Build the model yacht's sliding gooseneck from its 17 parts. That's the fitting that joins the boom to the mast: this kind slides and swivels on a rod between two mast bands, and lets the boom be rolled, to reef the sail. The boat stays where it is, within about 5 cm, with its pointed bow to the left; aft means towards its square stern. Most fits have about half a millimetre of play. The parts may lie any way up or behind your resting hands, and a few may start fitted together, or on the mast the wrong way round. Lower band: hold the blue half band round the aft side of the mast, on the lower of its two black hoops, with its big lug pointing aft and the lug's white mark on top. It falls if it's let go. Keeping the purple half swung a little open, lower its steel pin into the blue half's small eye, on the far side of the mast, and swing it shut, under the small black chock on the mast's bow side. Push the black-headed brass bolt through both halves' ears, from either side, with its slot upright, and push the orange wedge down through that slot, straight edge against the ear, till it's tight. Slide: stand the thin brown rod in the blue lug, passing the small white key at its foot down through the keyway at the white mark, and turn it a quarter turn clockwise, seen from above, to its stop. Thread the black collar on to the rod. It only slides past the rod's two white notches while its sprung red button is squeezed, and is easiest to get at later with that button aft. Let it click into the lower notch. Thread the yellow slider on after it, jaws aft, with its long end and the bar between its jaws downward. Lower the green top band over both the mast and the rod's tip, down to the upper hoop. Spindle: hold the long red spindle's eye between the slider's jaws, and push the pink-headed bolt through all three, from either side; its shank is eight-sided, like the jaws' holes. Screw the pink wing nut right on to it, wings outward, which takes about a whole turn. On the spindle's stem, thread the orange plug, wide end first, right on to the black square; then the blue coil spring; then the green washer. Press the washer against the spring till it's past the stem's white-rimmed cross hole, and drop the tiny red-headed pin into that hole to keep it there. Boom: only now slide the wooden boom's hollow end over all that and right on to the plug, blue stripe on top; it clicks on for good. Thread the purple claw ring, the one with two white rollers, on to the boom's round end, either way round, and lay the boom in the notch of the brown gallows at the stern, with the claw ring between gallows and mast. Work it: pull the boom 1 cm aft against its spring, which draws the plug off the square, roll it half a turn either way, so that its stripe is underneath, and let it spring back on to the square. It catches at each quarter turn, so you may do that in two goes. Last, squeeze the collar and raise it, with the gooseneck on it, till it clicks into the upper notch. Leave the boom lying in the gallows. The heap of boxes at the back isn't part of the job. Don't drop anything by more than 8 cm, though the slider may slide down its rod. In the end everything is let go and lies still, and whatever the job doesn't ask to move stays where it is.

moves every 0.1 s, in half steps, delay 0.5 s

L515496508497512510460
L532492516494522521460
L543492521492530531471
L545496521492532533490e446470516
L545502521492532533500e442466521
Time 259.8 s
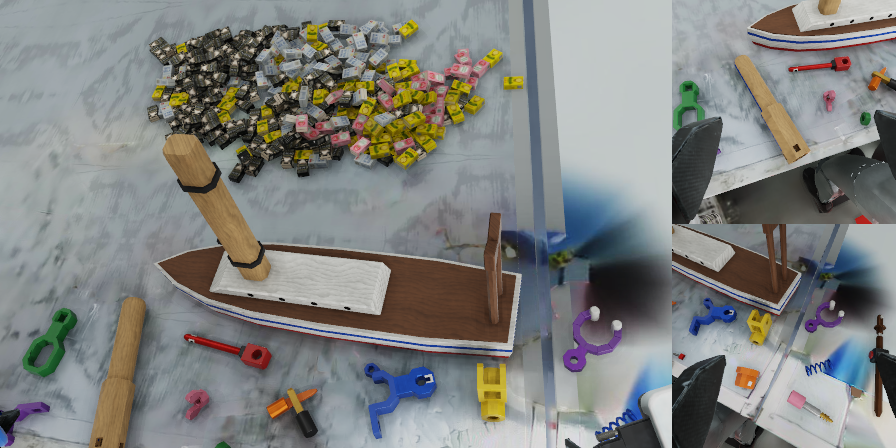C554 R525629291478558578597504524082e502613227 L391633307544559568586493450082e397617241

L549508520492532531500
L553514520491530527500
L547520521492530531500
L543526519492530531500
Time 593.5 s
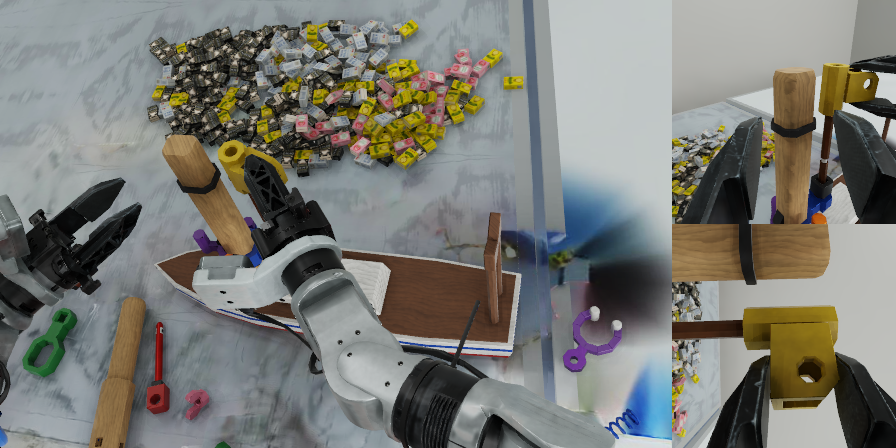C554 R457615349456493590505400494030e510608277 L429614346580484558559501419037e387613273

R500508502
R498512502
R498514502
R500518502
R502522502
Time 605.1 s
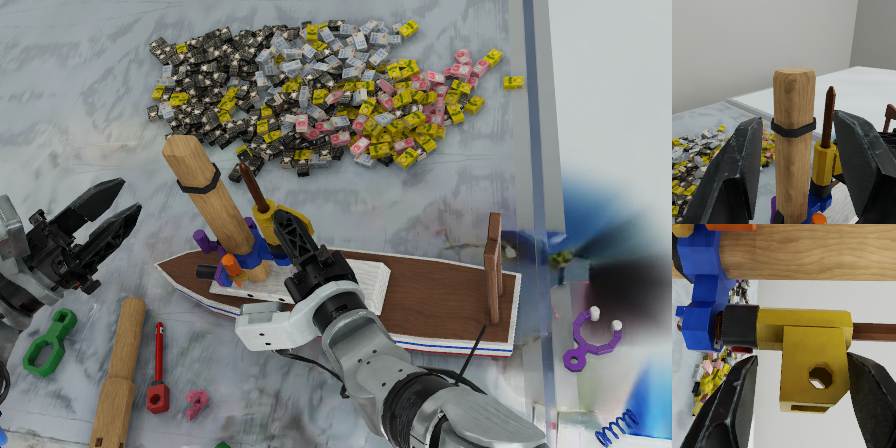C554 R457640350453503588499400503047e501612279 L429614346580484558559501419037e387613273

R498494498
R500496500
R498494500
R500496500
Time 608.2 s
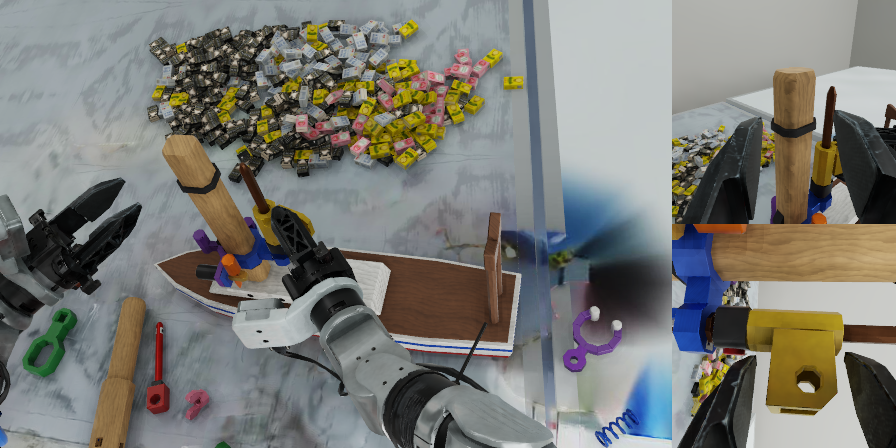C554 R457639350453504588499400504047e502611279 L429614346580484558559501419037e387613273

R500490502
R500492502
R500492502
R500492502
R498492502
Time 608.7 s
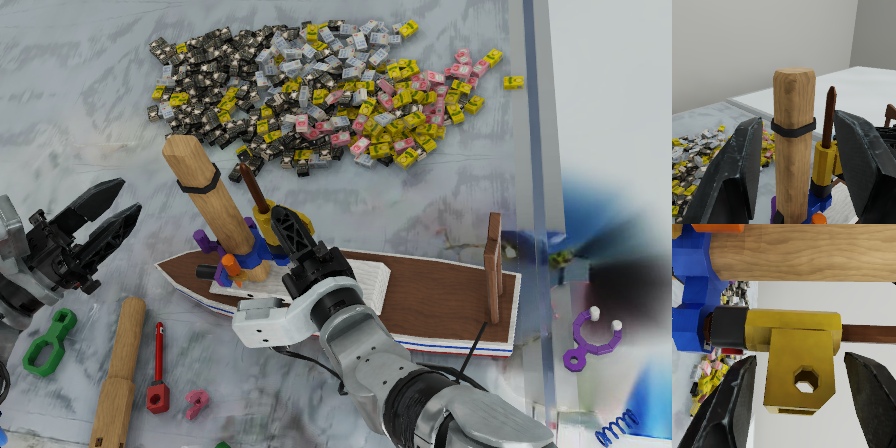C554 R457639350453503588499400503047e502611279 L429614346580484558559501419037e387613273

R500494502
R500494502
R498494502
R500494502
R500494502
R500494502
R500494502
R500494502
R500494502
R500494502
R500492502
R500494502
R500494502
R500494502
R510494483 L483520496492488501537
R522492465 L465538494482476504537
R528492450498502504500 L452550489476470505524
R522492447497502506500 L449550492475468507505
R526496451488504516500 L447552492475466507500
R533498454481506524500 L444552490475466507500
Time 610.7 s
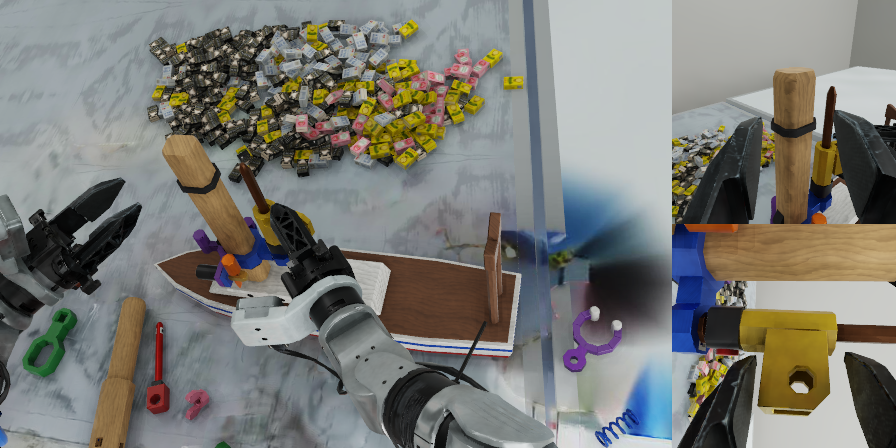C554 R457638350453503588500400503047e503611278 L429614346579485559560500420043e386613272

R535500458475508531500 L444552490475466507500
R533498458474508535500 L444554490475466507500
R528492461474506535500 L444554490473466507500
R526486465474506537500 L443556491473466507500
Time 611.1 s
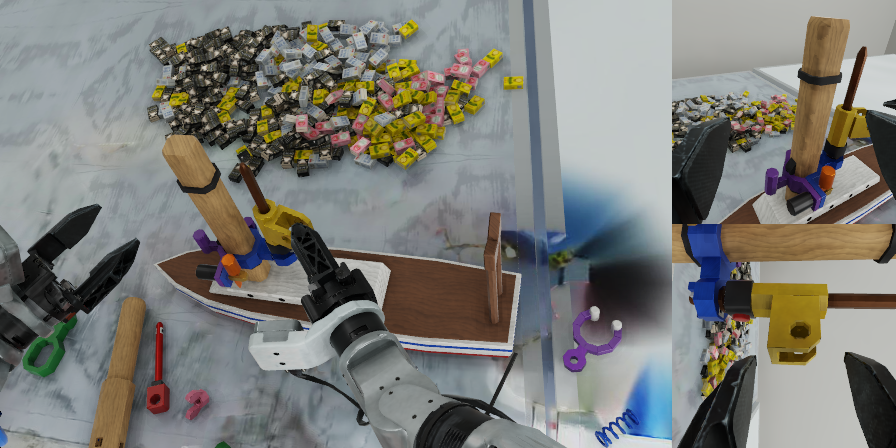C554 R463638343455504589502400506047e510611272 L420623344568497573573491432073e384612265

R515478474476502539500 L442558489473464507500
R510470481479500541500 L440558489473464507500
R503478488487500528500 L442558487472464505500
R499486492494500515500 L440560485470464505500
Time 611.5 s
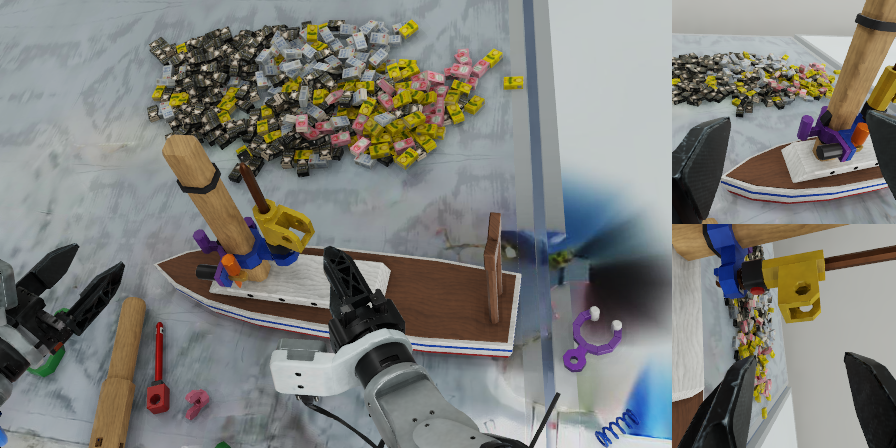C554 R470640335459511591517403519047e516610265 L411633342551512585586486451073e382610259

R498496496 L440560483470464505500
R500498496 L440562483470464505500
R500498496 L439564481470464505500
R500498496 L435566481469464508500
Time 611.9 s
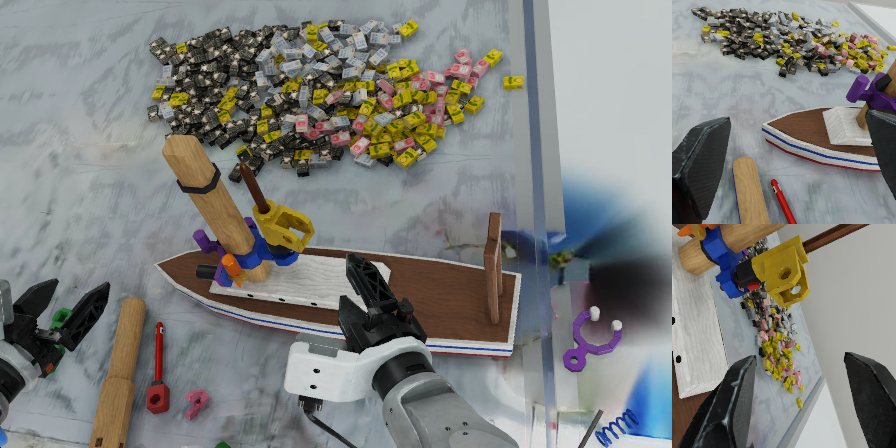C554 R473637331458515590537413532047e521607260 L401642340531528591595484472073e382610256

R500498496 L435566479469464508500
L435566479469464508500
R502500496 L439562477471464507500
L445556478475470507500
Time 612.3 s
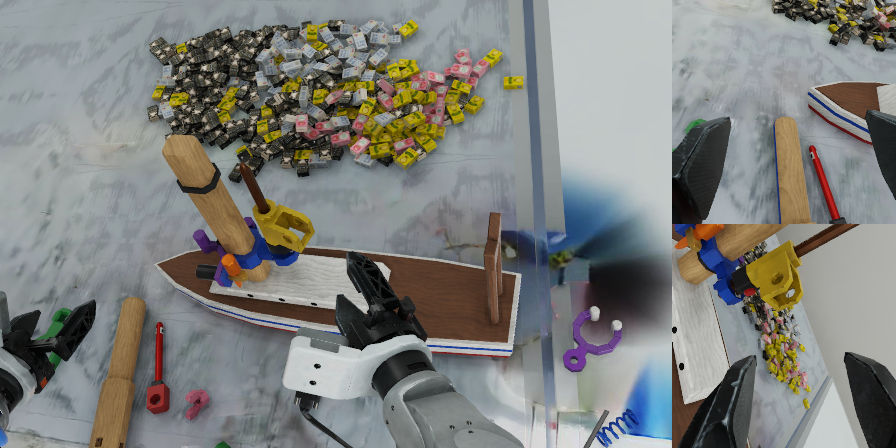C554 R473636331458515589540414533047e521607259 L391652338512543589599484495073e382610255

L453548479478474505500
L468532484484484504500
L474526485486486504500
L478524486488488503500
